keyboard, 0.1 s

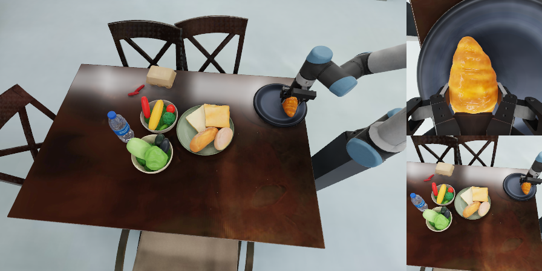R 422 818 597, 0 100 0, -98 0 20, 60. Camera 854, 0 89 45, 100 0 0

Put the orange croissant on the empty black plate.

> f1 z25
